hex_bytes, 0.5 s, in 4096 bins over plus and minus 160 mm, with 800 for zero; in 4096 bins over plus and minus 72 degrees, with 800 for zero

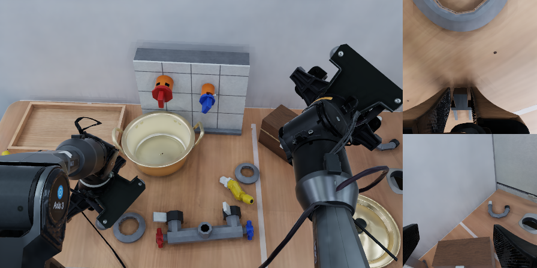R 238 424 434, 48 46 75, 70 32 -64, 84. L -230 686 387, -25 95 16, -55 0 -83, 25. Camera 702, 0 77 64, 100 0 0

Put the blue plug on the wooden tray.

3A83E086AA136AB77A46A5C87BB4D08B186E5AFB80
